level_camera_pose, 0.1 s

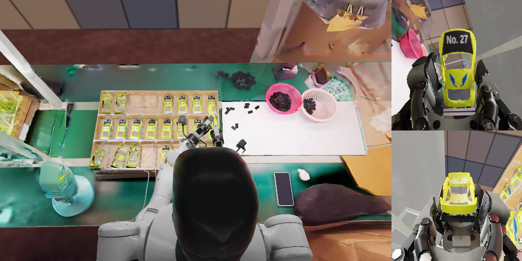R 103 1037 446, -16 -24 96, 10 96 26, 67. L 83 1028 490, 67 -27 69, -10 -96 -27, 53. Camera 1281, 1 92 39, 100 -1 0
R526759361484476596510596526067 L521757372567473569490404473053

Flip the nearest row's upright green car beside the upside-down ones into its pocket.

R525759364484476596511596526068 L521757372568474569490404473013
